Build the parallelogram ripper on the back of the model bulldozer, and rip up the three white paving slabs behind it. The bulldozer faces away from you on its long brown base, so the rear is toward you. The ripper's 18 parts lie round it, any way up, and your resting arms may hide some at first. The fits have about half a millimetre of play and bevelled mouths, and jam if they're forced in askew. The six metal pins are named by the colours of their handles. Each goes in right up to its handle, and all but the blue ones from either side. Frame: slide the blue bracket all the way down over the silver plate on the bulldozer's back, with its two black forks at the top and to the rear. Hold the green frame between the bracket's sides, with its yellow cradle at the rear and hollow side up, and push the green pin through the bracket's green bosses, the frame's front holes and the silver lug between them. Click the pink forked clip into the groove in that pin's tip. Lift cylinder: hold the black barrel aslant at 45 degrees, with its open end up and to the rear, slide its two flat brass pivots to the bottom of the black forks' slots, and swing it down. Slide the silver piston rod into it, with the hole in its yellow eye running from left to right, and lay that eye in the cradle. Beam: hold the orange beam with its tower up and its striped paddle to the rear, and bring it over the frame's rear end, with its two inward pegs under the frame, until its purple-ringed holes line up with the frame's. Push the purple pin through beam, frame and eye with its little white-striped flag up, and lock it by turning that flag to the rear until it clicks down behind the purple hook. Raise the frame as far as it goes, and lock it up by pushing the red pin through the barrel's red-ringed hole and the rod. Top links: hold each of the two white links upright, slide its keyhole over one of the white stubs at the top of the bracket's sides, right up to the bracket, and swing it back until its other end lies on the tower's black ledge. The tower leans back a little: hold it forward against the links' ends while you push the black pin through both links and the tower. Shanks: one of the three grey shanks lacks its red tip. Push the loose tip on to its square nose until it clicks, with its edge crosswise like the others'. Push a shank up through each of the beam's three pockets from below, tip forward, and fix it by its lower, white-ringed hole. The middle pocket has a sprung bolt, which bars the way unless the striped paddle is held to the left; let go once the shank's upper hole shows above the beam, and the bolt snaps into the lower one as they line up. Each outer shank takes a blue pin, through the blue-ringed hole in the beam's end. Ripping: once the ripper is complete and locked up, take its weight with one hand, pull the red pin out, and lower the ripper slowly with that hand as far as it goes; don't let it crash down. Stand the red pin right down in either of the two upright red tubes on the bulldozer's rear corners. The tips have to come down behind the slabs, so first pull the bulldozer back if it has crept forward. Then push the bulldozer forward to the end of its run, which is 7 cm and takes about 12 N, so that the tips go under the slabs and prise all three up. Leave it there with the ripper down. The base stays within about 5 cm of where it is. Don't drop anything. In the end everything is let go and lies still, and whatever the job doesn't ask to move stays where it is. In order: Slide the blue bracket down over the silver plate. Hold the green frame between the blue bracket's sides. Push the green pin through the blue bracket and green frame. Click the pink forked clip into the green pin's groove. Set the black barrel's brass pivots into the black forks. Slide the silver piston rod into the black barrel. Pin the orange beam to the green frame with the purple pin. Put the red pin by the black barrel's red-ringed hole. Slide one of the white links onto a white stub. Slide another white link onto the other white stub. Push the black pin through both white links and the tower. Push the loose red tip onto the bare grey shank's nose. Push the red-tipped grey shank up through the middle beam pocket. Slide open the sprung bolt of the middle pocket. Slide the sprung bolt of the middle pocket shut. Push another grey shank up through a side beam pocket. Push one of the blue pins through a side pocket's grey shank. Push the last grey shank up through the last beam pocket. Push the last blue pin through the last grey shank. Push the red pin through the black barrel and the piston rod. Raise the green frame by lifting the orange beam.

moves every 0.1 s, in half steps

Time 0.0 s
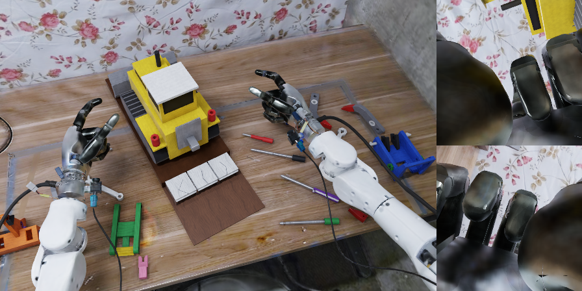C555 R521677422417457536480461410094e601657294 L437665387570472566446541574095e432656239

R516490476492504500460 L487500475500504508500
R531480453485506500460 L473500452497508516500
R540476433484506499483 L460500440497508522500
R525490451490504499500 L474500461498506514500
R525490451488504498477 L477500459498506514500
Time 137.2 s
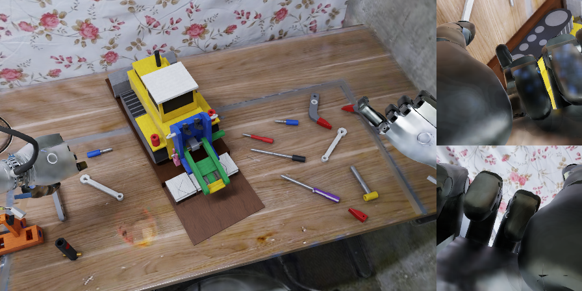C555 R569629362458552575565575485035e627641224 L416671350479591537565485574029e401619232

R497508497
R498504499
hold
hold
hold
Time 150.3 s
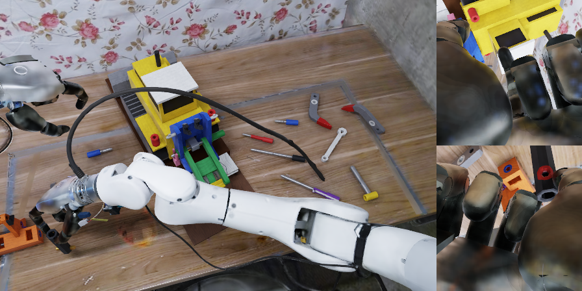C555 R411686323453571447576501435020e548643308 L428636364522595521538472588038e401612253

R551472518511494504490
R564466524513494504490
R564468522513494504490
R565468520513494504490
R565468520513494504490
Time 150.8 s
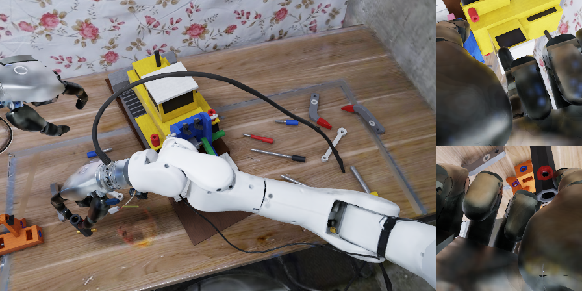C555 R426677328454575452579511440020e562646313 L428636364522595521538472588038e401612253

R565468520513494504490
R564466522513494504490
R564468522513494504490
R566468523513494504490
R567468521513494504490
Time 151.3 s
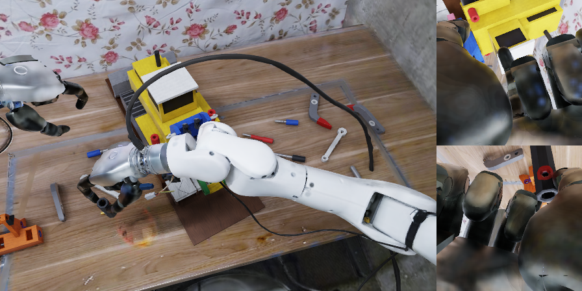C555 R441669334453578459582521446020e578646316 L428636364522595521538472588038e401612253

R566468523515494505490
R564468522515494505490
R564468522513494504490
R564466522513494504490
R566466524513494504490
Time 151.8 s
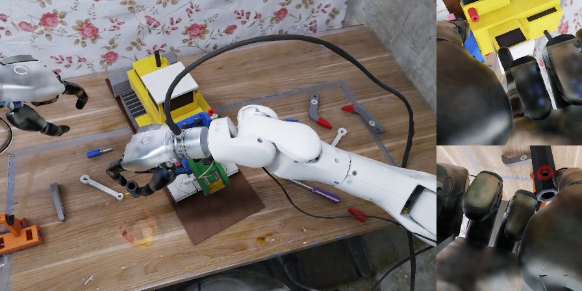C555 R456660339452581466584530454020e594642317 L428636364522595521538472588038e401612253

R566466524513494504490
R566468524515496505490
R566468524515496505490 L530502497499500491500
R567470521513494504490 L559504493499500483500
R566470523514494502490 L575510488500502481500
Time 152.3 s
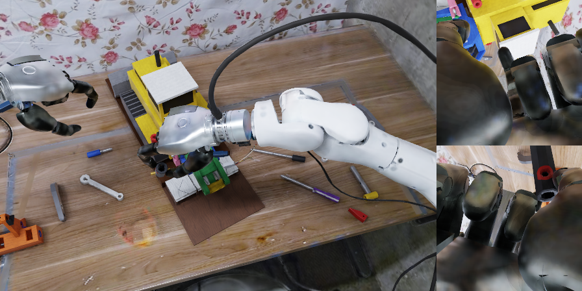C555 R472652344450583473584539462020e609635316 L435636363529594521536469588038e401614251

R566470524514494502490 L576512486498502480500
R566468524515494505490 L576510486498502480500
R568468525515496505490 L575510488498502480500
R568470523514496502490 L577510488498502480500
R566470523514494502490 L579510489498502480500
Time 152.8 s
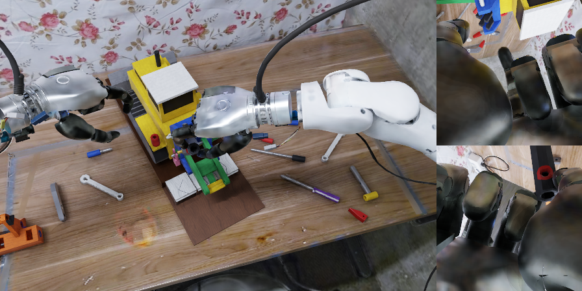C555 R488643350448583481584546473020e623626312 L453637361544588519531465588038e403621246

R566470524514494502490 L579508487498502480500
R542486519508498500490 L578508486498502480500
R517500512 L578508486500502481500
R503504499 L572506489500502481500
L549506492500500487500
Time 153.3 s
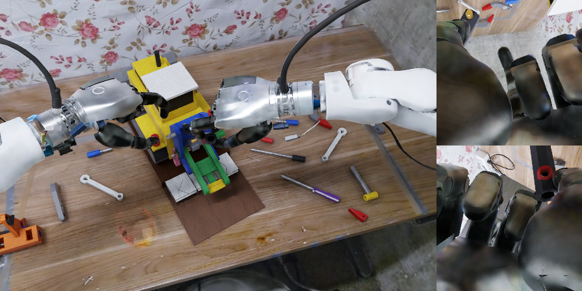C555 R494640352448584484585548476020e628621310 L470638358557580518526461588038e406628243

L538506493499500489500e504510493
L537504495499500489500e504510495
L536506492499502491500
L531504493498502493500
L526502496498500493500
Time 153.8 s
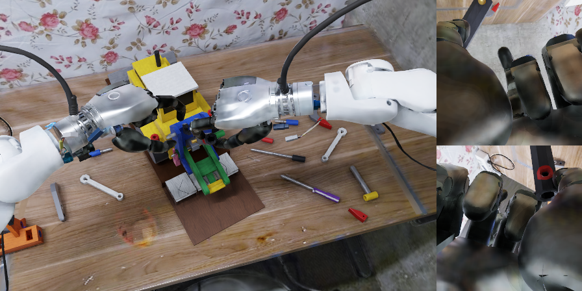C555 R494640352448584484585548476020e628621310 L478639357562576517524460589038e407630242

L522502496500500494500
L520502498
L518504497499500496500
L518502497
L518502497499500496500
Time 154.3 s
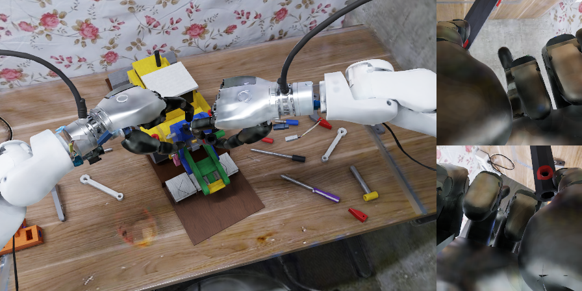C555 R494640352448584484585548476019e628621310 L482639357565574517522460589038e408632242

L511500497
L504502499
hold
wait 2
L517518505
L529530509502502501500
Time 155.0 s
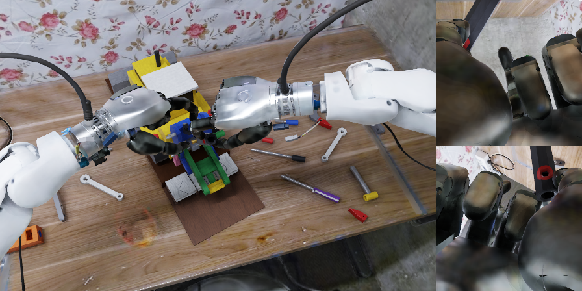C555 R494640352448584484585548476019e628621310 L485641357565574517522459589038e409634242

L531534508
L523526507
L519518506
L513512504
L510510503
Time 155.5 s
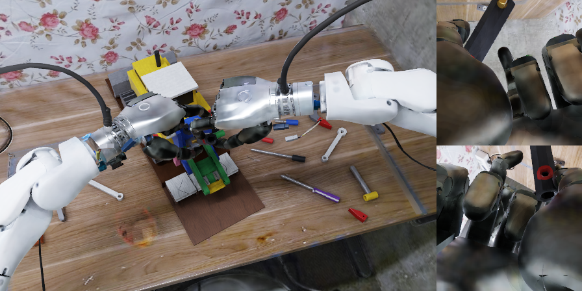C555 R494640352448584484585548476019e628621310 L490646359565574517523459588038e412637244

L509512505
L510512503
L510512503
L508508502
L506504500500500500488
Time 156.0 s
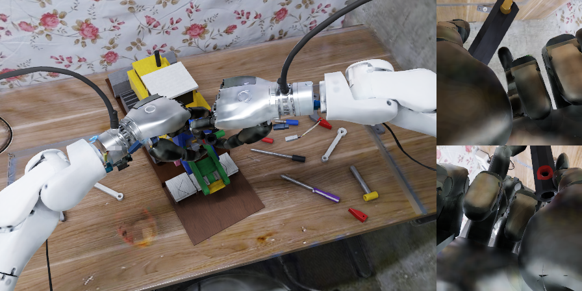C555 R494640352448584484585548476019e628621310 L492649359565574517523459588037e413638245

L506498500500500500488
L504496499500500500492
L504498499
hold
hold
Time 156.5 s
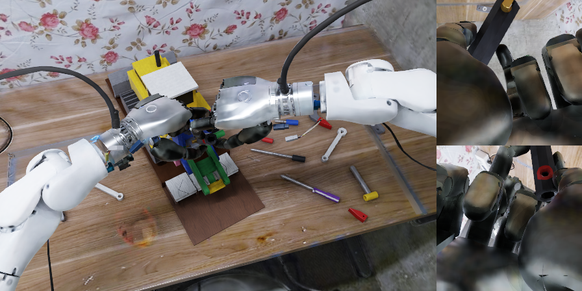C555 R494640352448584484585548476019e628621310 L492648359565574517523459588027e413638245

hold
hold
L501500498500502500474
L500500500500500500474
L497498501500500500483
L497498501500500500483
L497500501500500500483
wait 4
R500502500500500500514
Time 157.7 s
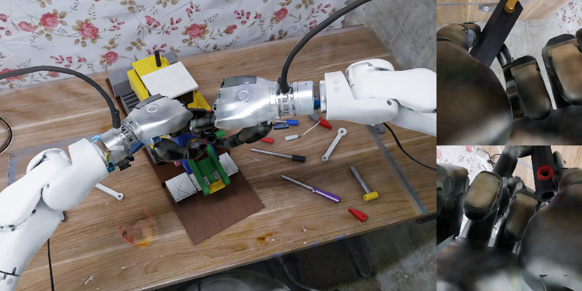C555 R494640352448584484584548476019e628621310 L493648359566574516524459588020e413638245

R500502500500500500509
R501502503500500500523
R503502505500500500516
R502502507500502500509
R500500506
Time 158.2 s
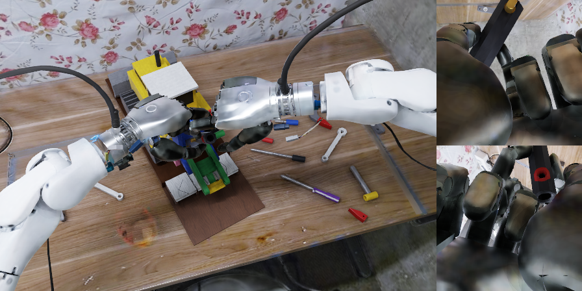C555 R495640352448584484585548476038e628621310 L492648359565574517523459588020e413638245

R501500504
hold
R501498504
R499496504
R499496502
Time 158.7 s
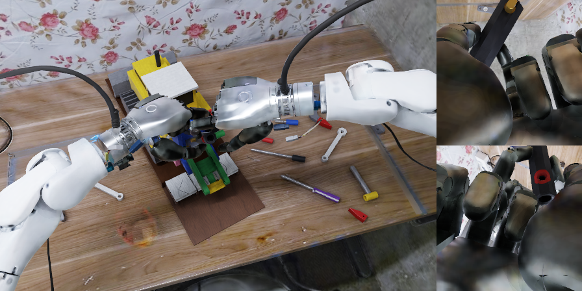C555 R495641353448584484584548476038e629621310 L492648359565574517523459588020e413638245

hold
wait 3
R515478507
R528456511
R547462529510506501500
R560480544518512501500
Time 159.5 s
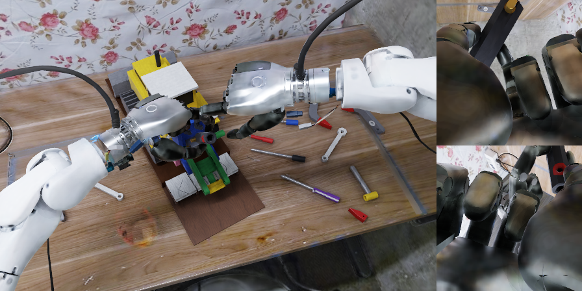C555 R500633356446583489583551476038e632616307 L492648359565574517523459588020e413638245

R546498527513508500500e525496466
R544516526513510498494e519516460
R550520536518514503494
R547522531516512503500
R551530526516512501500e513542445 L497516522506494500490
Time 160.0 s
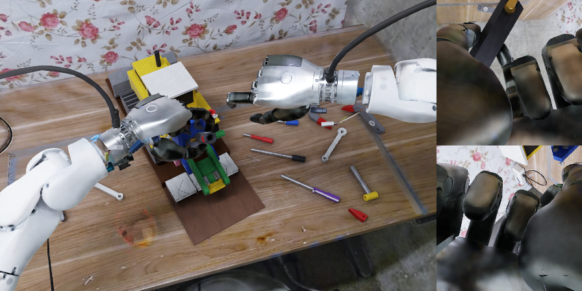C555 R512634366445583509580555478035e639616296 L492648360565574518523458588020e414639245

R555528532521514500500e507562437 L492534546513490500490
R545522522513512504500 L493538542509490499490
R549522517516512503500 L493538542507490498490
R559526518521514500500 L493540550511488499490
R553526512515514500500 L495538544509490499490
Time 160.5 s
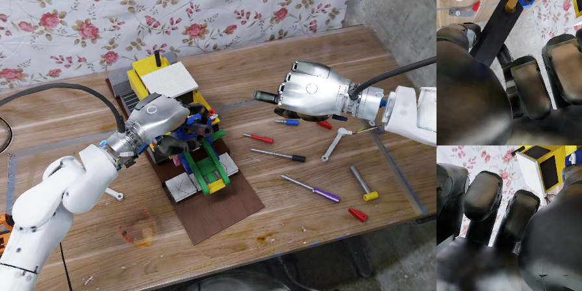C555 R525639373447579531578560480035e640627282 L490657371563571532515449585020e418643247

R555528504515514500500 L500518521
R564526503519514500500 L500504506
R559528499515512500500
R561528494515514498500
R566528489518514495500
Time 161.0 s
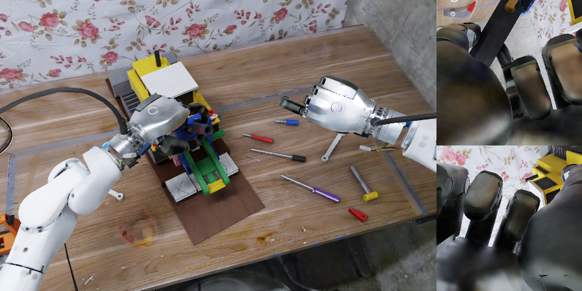C555 R540643375454573551577561483035e641634264 L490659373563571533514448584019e419644248

R564530484516514496500
R566532483514512496500
R569534481513512493500
R574536483511512493500
R546524487505508497500
